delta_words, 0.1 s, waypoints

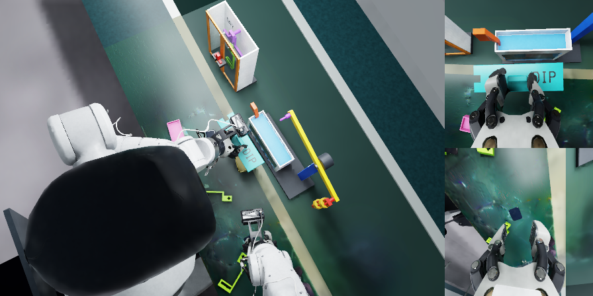R 113 1106 -41, -3 97 25, 99 0 13, 50. L 59 1081 287, 64 67 38, 50 1 -87, 41. Camera 1213, 0 97 23, 100 0 0

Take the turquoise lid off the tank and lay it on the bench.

R right 0 tipaway 0 close 1 L left 38 down 6 away 32 tipright 1 close 8
